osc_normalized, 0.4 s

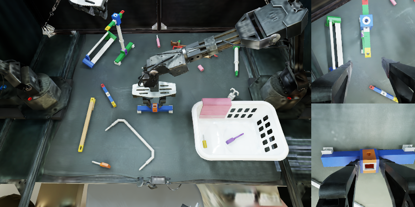R -45 16 35, 0 0 -100, 1 -100 0, 26. L 193 209 267, 45 -21 -87, -43 -90 0, 42. Camera -399 -5 674, 50 2 -87, 1 -100 -2

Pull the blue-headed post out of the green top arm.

[0.005, 0.000, 0.014, -0.002, 0.000, -0.003, -0.37, 0.000, 0.001, 0.002, 0.000, 0.000, 0.000, -0.35]
